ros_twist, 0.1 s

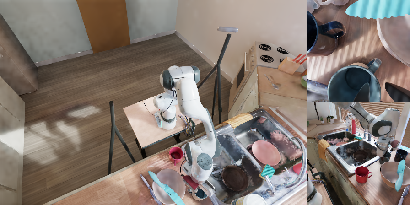R 539 -135 76, 7 3 -100, -97 -24 -8, 32. Camera 650 -459 1124, -57 29 -77, 45 90 0

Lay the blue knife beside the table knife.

twist: {linear: {x: -0.030, y: -0.055, z: 0.142}, angular: {x: -0.03, y: 0.01, z: 0.45}}
gripper: {position: 0.032}
